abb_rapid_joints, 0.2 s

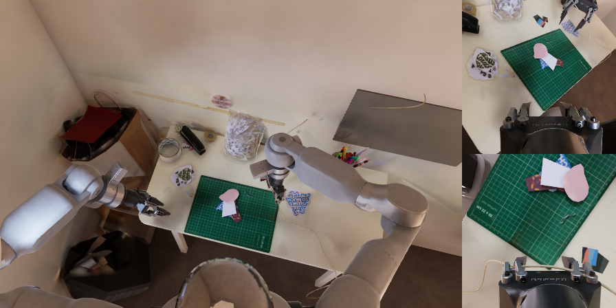R joints 3 51 -58 90 -9 -32 -82, 445 -178 55, -8 -1 -100, 96 29 -8, 62. L joints -14 -15 75 -103 -70 39 41, 383 183 135, -1 -64 -77, -76 -49 42, 49. Camera -31 -2 1362, 44 -3 -90, -4 -100 1
T_ROB_R: MoveAbsJ [2.5,50.9,-58.0,89.8,-9.5,-32.5,-81.7], vmax, fine, tool0;
T_ROB_R: g_MoveTo 62.4;
T_ROB_L: MoveAbsJ [-13.6,-15.1,74.8,-102.5,-70.3,39.0,40.9], vmax, fine, tool0;
T_ROB_L: g_MoveTo 49.2;

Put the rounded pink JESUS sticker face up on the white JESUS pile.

T_ROB_R: MoveAbsJ [6.4,56.8,-63.6,86.5,-5.5,-30.5,-79.8], vmax, fine, tool0;
T_ROB_R: g_MoveTo 62.8;
T_ROB_L: g_MoveTo 50.4;
